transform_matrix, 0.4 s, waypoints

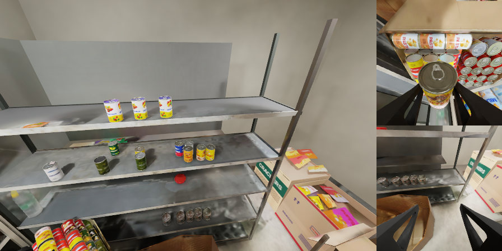R 438 -260 -422, 93 -1 -37, -1 -100 2, 89. L 332 612 -176, 14 18 -97, -81 59 -1, 57. Base. Camera 148 62 582, 89 1 -46, 1 -100 0
right matrix: 0.372 -0.007 0.928 0.438 0.013 -1.000 -0.012 -0.260 0.928 0.017 -0.372 -0.422; gripper: 0.089
left matrix: -0.570 -0.809 0.145 0.332 -0.789 0.588 0.176 0.612 -0.228 -0.014 -0.974 -0.176; gripper: 0.057
base: 0.000 0.000 0.000

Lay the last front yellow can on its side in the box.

right matrix: 0.373 -0.007 0.928 0.438 0.013 -1.000 -0.013 -0.260 0.928 0.017 -0.373 -0.422
left matrix: -0.576 -0.807 0.134 0.332 -0.785 0.591 0.183 0.622 -0.227 0.000 -0.974 -0.184; gripper: 0.017
